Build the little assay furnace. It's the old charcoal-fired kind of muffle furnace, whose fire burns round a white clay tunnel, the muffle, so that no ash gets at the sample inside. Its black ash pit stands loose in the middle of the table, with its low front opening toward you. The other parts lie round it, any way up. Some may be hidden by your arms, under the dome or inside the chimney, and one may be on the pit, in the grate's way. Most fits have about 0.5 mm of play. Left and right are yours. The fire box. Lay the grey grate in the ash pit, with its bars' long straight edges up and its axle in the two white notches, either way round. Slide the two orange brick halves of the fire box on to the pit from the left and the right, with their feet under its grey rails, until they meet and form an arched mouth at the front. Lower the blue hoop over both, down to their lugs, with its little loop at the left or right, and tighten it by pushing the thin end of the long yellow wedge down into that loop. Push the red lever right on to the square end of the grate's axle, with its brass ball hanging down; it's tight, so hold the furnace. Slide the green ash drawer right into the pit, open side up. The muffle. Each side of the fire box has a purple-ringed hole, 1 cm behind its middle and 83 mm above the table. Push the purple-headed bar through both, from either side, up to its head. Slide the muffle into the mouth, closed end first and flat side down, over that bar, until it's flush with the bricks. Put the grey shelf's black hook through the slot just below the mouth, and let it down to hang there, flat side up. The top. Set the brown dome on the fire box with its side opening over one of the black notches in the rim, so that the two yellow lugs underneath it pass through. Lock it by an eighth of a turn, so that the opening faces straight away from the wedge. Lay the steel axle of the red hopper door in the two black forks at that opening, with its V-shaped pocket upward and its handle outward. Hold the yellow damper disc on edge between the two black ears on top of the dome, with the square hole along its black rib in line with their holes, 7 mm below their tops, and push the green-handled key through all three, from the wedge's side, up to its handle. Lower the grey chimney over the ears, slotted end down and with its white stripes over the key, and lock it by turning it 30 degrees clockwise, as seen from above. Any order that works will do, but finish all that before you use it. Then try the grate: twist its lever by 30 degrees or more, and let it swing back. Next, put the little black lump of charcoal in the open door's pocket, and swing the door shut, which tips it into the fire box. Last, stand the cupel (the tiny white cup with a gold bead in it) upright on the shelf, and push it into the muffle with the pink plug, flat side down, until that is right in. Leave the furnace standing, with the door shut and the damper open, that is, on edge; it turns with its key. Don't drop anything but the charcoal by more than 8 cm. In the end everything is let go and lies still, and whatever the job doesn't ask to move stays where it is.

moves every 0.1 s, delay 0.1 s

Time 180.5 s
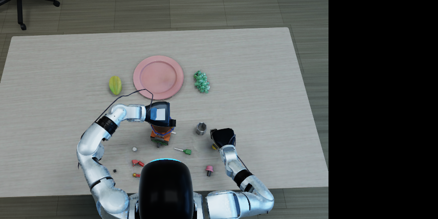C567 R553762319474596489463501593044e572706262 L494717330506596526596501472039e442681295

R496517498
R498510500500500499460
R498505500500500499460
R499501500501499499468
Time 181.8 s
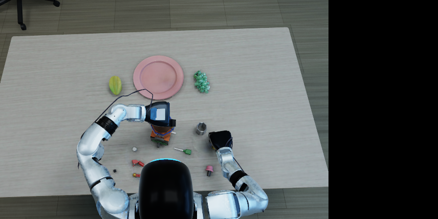C567 R552766319476596489463501593025e571708262 L494717330506596526596502472039e442681295

R500470500
R503461503
R502465503
R500475502
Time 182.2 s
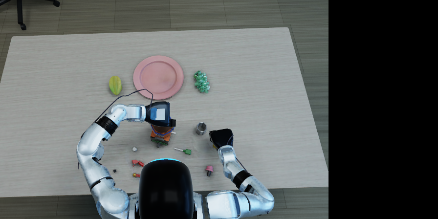C567 R552756318476596488462502593025e574705261 L494717330506596526596502472039e442681295

R501486502
R502493502
R503496502
R503497502
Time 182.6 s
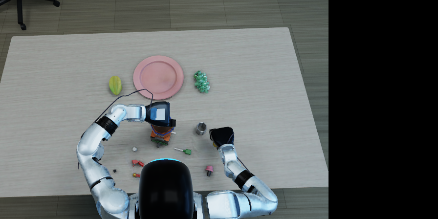C567 R552753318475596489462501593025e575703261 L494717330506596526596502472039e442681295

R503497502
R503497502
R502498501
R502499501
hold
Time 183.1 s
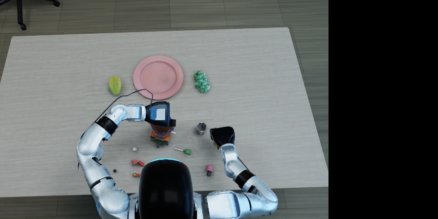C567 R552752319475596489463501593025e575703261 L494717330506596526596502472039e442681295

hold
hold
R494485486498500504490 L497479493498498497484
R489471471497501508490 L494457486497496493484
R469463466493501521490 L492450476489488484488
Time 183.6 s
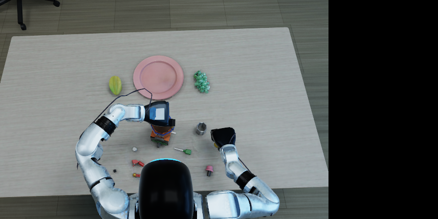C567 R552749313473595486464503593025e576701259 L492711329507596525597499476032e438680292

R451462472491501531490 L494455467483482477494
R440466481489498538490 L495473465476477476500
R437470484488496539490 L498484467474475478500
R437472488488493540490 L501500470470475482500
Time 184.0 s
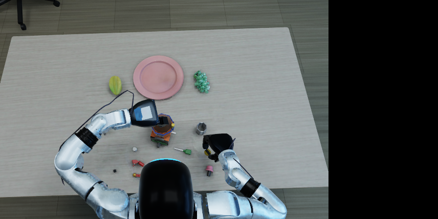C567 R535738305439575475464501593025e577700255 L489700318527596507596472504027e427677283

R437470491488490540490 L501510472469474485500
R439468494489487539490 L506527475472478488500
R440467496490485539490 L508540478476482492500
R444474501492485534490 L508538485485489496500
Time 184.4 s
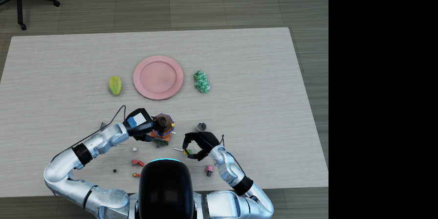C567 R514726305416537460454492589025e570709258 L490706310543589486585465541027e423678276

R446480505493485530490 L506529491492495499500
R460492507495489519490 L502516497
R472501505497493510490 L500510498
R486504501498496504490 L498506499
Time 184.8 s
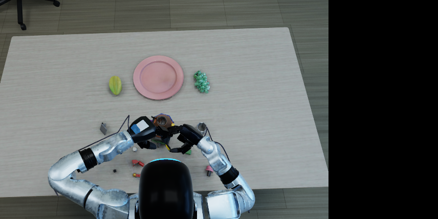C567 R500722308415512449448484584025e562715265 L492712308546587482582467547027e423682276

R491502498499497502490 L499506498
R495499497 L499505498e499506497
R494498497 L499504498
R494497497501498502490
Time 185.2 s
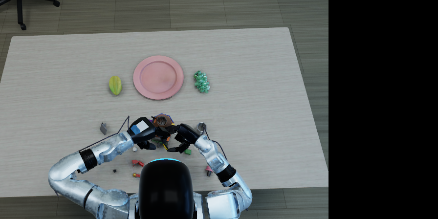C567 R499723308415511448447485583025e561716266 L492714308545587481582468547027e423683276

R495497497
R496498498
R497499499
R498499499
